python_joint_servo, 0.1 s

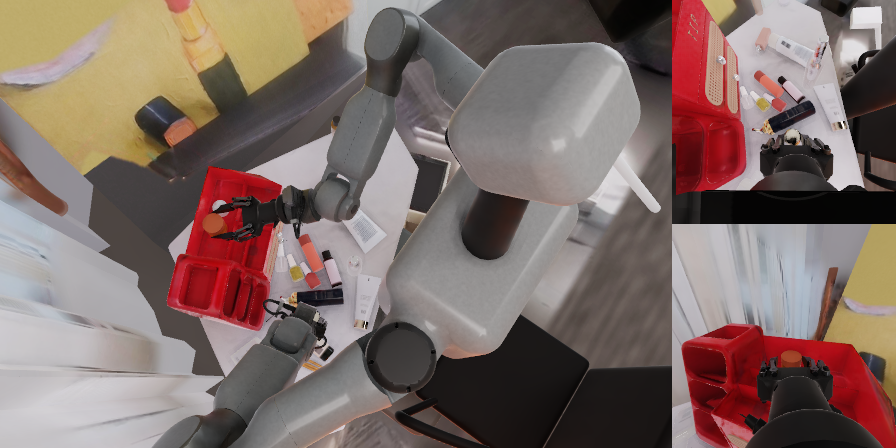R joints 17 72 -97 104 83 22 49, 490 177 198, 69 63 -34, 67 -74 0, 58. L joints 150 25 -54 -124 -46 24 -7, 194 203 33, 9 -32 -94, -97 -26 -1, 39. Camera 59 294 1422, 16 -22 -96, -81 -59 0
right.servo_j([0.291, 1.258, -1.687, 1.816, 1.455, 0.390, 0.849])
right.gripper.move(0.058)
left.servo_j([2.614, 0.437, -0.949, -2.168, -0.807, 0.416, -0.116])
left.gripper.move(0.039)

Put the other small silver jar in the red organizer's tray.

right.servo_j([0.358, 1.204, -1.674, 1.914, 1.473, 0.362, 0.863])
right.gripper.move(0.059)
left.servo_j([2.520, 0.372, -0.913, -2.236, -0.783, 0.468, -0.070])
left.gripper.move(0.000)
